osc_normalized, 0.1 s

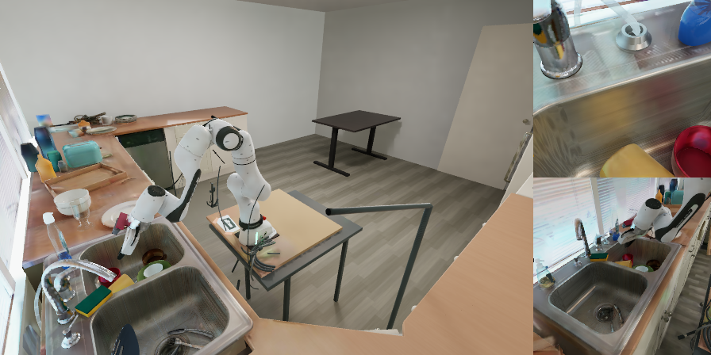R 624 -44 53, 55 -18 -82, -33 -94 -2, 9. Camera 645 979 814, -55 -71 -44, -79 62 0

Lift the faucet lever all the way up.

[0.079, 0.097, 0.086, -0.023, -0.072, 0.155, 0.97]
